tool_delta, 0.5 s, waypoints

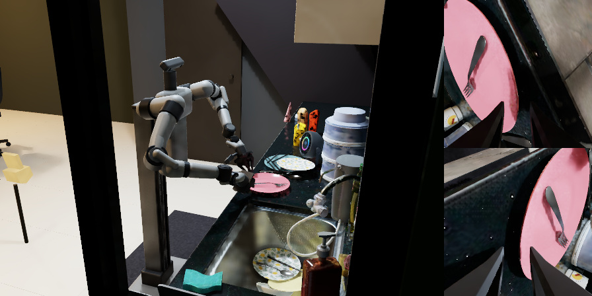R 132 796 1625, 44 71 56, 45 -71 54, 27. L 142 792 1818, 38 74 -55, -41 67 62, 27. Base. Camera 827, 0 34 94, 100 0 0

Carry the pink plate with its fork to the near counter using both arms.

R488496435501499500501 L477500440499498500501 B500500500
